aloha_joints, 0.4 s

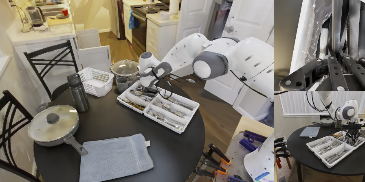R joints -7 66 -7 -72 -7 146 -23, 755 -189 35, 13 -22 -97, -34 91 -25, 10. Camera 198 559 785, 51 -58 -63, -76 -65 -1
[-0.114, 1.146, -0.126, -1.248, -0.128, 2.555, -0.404, 0.11]

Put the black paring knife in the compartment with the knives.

[-0.113, 1.138, -0.126, -1.261, -0.127, 2.560, -0.404, 0.00]
